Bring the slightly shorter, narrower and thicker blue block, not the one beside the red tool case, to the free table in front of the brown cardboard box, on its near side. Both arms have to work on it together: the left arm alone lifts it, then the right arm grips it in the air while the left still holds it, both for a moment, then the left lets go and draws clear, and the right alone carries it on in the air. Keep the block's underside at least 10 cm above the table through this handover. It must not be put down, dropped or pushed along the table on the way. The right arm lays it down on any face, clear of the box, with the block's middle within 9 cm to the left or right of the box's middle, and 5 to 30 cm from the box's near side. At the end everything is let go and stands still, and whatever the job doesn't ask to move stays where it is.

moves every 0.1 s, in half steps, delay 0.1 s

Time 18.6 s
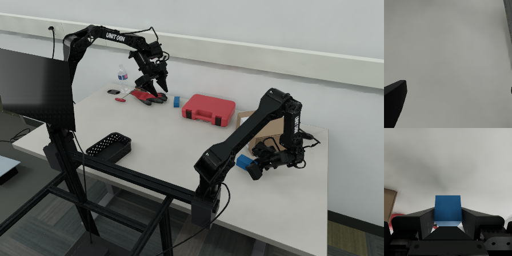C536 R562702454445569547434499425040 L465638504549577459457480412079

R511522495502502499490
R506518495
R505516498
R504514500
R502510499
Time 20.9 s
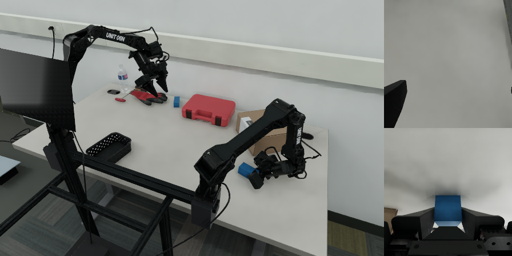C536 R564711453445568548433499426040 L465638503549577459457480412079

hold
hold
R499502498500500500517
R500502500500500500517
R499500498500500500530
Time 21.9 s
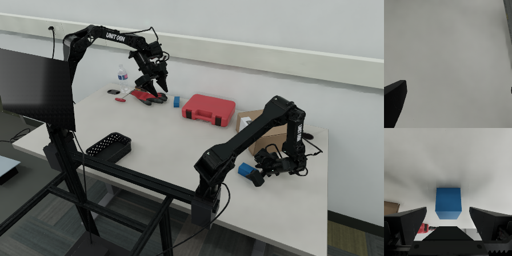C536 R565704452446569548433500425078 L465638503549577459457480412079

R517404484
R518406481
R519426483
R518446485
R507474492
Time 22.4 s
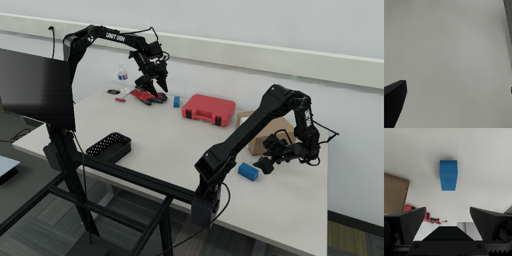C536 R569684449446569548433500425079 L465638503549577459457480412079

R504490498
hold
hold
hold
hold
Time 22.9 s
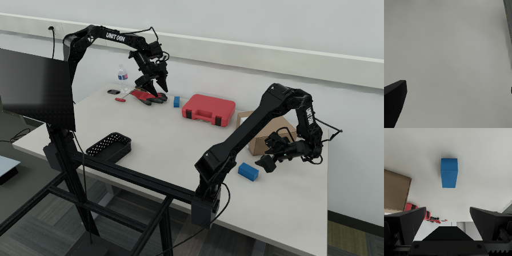C536 R570683448446569548434500425079 L465638503549577459457480412079

hold
hold
hold
hold
hold
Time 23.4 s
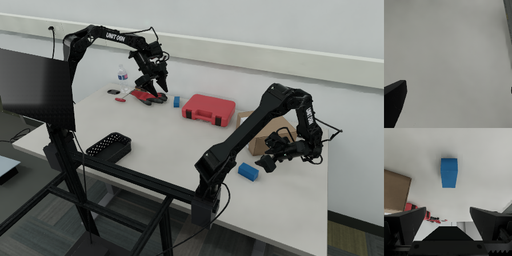C536 R570683448446569548434500425079 L465638503549577459457480412079

hold
hold
hold
hold
hold
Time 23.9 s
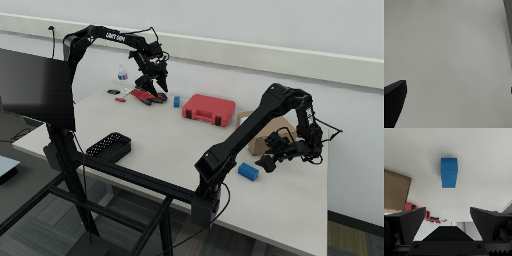C536 R570683448446569548434500425079 L465638503549577459457480412079

done
